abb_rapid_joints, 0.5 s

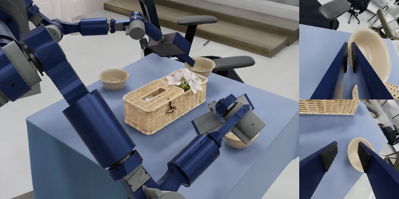R joints -68 53 75 -92 69 66 -72, 552 -255 89, 47 56 -68, 88 -25 40, 43. L joints -129 -112 106 -48 22 47 -54, 739 152 70, 72 -14 -68, 20 -89 40, 7. Camera -56 -904 715, 42 74 -53, 87 -50 0
T_ROB_R: MoveAbsJ [-68.0,53.1,74.6,-92.0,68.9,65.5,-72.0], vmax, fine, tool0;
T_ROB_R: g_MoveTo 42.7;
T_ROB_L: MoveAbsJ [-128.6,-112.2,106.4,-48.4,21.6,46.6,-54.4], vmax, fine, tool0;
T_ROB_L: g_MoveTo 6.7;

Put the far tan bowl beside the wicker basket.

T_ROB_R: g_MoveTo 42.3;
T_ROB_L: MoveAbsJ [-129.0,-112.0,106.4,-43.0,23.8,41.8,-57.8], vmax, fine, tool0;
T_ROB_L: g_MoveTo 0.0;
